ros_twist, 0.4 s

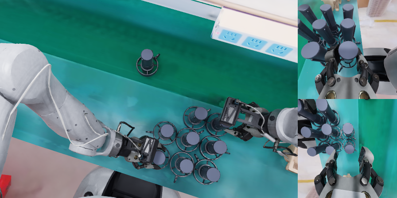R 393 -207 227, 4 50 -87, 100 -7 1, 68. L 220 -42 138, 2 -90 -43, -100 -3 0, 48. Camera 231 -3 942, 20 6 -98, 30 -95 0

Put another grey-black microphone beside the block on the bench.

right_twist: {linear: {x: 0.000, y: 0.000, z: 0.000}, angular: {x: 0.00, y: 0.00, z: 0.00}}
right_gripper: {position: 0.069}
left_twist: {linear: {x: 0.005, y: -0.004, z: -0.012}, angular: {x: 0.00, y: 0.00, z: -0.01}}
left_gripper: {position: 0.030}
